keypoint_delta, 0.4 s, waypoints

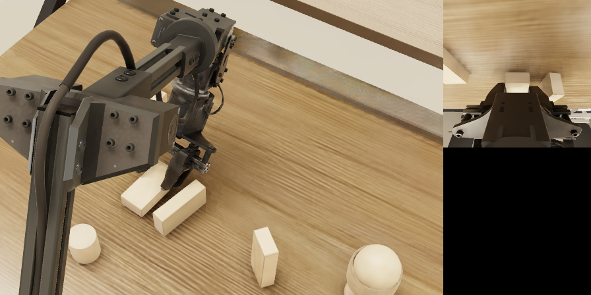R -67 552 402, -36 81 -46, 80 1 -60, 29. Camera 576, 0 79 62, 100 0 0

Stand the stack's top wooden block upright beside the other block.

R480405440586541539536536570
